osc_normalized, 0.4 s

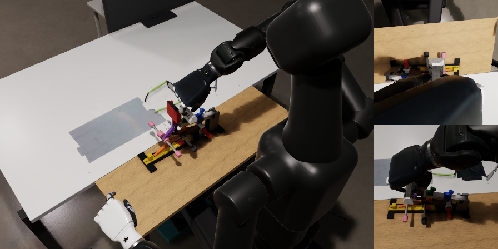R 354 98 267, -4 5 -100, 1 100 5, 17, tips -31 88 169, -32 131 176, -33 99 117, -52 101 114, -69 103 109. L 277 397 162, 78 -40 -49, 63 45 64, 30, tips -7 86 173, -7 137 185, 6 98 122, 25 101 123, 44 103 122. Camera -267 552 1054, 55 -39 -74, -58 -81 0

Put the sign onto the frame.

[0.057, 0.007, -0.069, -0.029, -0.031, 0.000, 1.00, 0.000, 0.000, 0.000, 0.000, 0.000, 0.000, 0.000, 0.000, 0.000, 0.000, 0.000, 0.000, 0.000, 0.000, 0.000, 0.000, 0.000, 0.000, 0.000, 0.000, 0.000, 0.33, 0.000, 0.000, 0.000, 0.000, 0.000, 0.000, 0.000, 0.000, 0.000, 0.000, 0.000, 0.000, 0.000, 0.000, 0.000]
